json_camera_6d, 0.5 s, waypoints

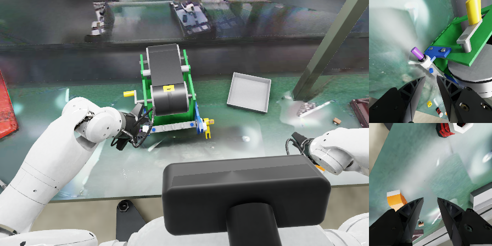R 411 88 882, 12 9 99, -71 -69 15, 32. L -124 19 832, 37 10 92, 45 -89 -9, 35. Camera 872, 0 -50 -87
{"right": {"position": [0.411, 0.088, 0.882], "rotation": [-0.696, 0.718, 0.013, -0.709, -0.689, 0.148], "gripper": 0.032}, "left": {"position": [-0.124, 0.019, 0.832], "rotation": [-0.810, -0.452, 0.374, 0.454, -0.887, -0.088], "gripper": 0.035}}

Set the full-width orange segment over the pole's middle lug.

{"right": {"position": [0.485, 0.123, 0.861], "rotation": [-0.532, 0.842, 0.089, -0.791, -0.532, 0.302], "gripper": 0.033}, "left": {"position": [-0.124, 0.019, 0.832], "rotation": [-0.811, -0.451, 0.374, 0.453, -0.887, -0.087], "gripper": 0.036}}
